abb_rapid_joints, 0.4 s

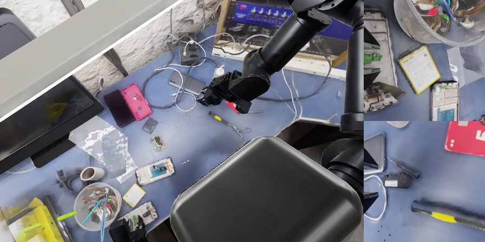R joints -107 -40 166 -117 69 10 22, 380 -227 53, 40 21 -89, -47 88 0, 33. L joints 68 17 9 -146 8 45 -8, 132 264 26, 50 -14 -86, -26 -97 0, 27. Camera 162 33 853, 22 -15 -96, -58 -82 0
T_ROB_R: MoveAbsJ [-106.8,-40.3,165.5,-116.8,69.0,9.9,22.5], vmax, fine, tool0;
T_ROB_R: g_MoveTo 33.0;
T_ROB_L: MoveAbsJ [68.4,17.2,9.5,-145.7,8.0,45.3,-8.3], vmax, fine, tool0;
T_ROB_L: g_MoveTo 26.6;

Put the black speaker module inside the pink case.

T_ROB_R: MoveAbsJ [-105.7,-40.0,165.2,-116.0,69.1,10.3,22.4], vmax, fine, tool0;
T_ROB_R: g_MoveTo 33.4;
T_ROB_L: MoveAbsJ [68.3,17.2,9.5,-145.7,8.1,45.3,-8.3], vmax, fine, tool0;
T_ROB_L: g_MoveTo 25.1;
